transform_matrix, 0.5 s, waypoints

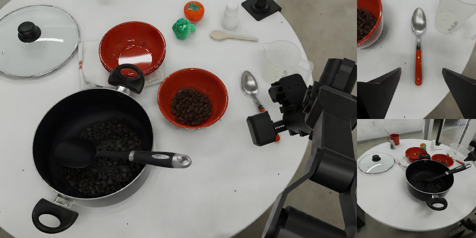R 437 -314 60, 48 2 -88, 7 -100 1, 72. Camera 144 -5 764, 44 -12 -89, -27 -96 0
matrix: 0.877 0.065 0.476 0.437 0.061 -0.998 0.024 -0.314 0.476 0.008 -0.879 0.060; gripper: 0.072

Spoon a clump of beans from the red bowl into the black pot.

matrix: 0.879 0.061 0.473 0.458 0.055 -0.998 0.027 -0.309 0.473 0.003 -0.881 0.011; gripper: 0.036
